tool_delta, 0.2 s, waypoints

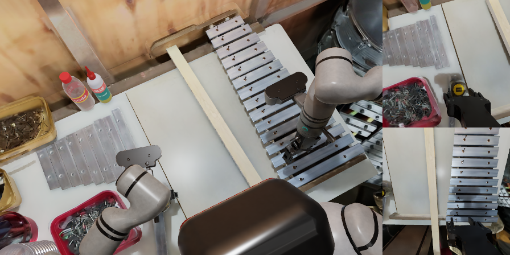R 277 767 164, 12 97 -22, 87 0 49, 54. L -87 847 53, 0 100 1, 98 0 18, 64. Camera 907, 0 96 29, 100 0 0

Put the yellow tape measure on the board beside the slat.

R500500501500501500501 L502502514506498500500
